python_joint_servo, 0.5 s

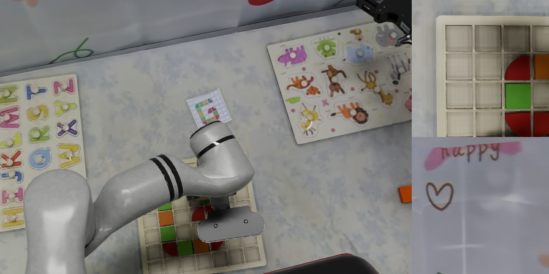R joints 10 115 -55 -86 -109 -50 122, 519 -332 239, 94 24 -24, 24 -97 -2, 64. L joints -77 -113 146 62 110 74 -70, 282 10 18, 0 3 -100, 10 99 3, 28. Camera 127 58 976, 27 -7 -96, -24 -97 0
right.servo_j([0.172, 2.012, -0.966, -1.507, -1.904, -0.880, 2.123])
right.gripper.move(0.064)
left.servo_j([-1.351, -1.976, 2.549, 1.075, 1.923, 1.295, -1.216])
left.gripper.move(0.028)

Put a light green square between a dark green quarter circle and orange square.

left.servo_j([-1.351, -1.947, 2.593, 1.100, 1.886, 1.245, -1.224])
left.gripper.move(0.020)
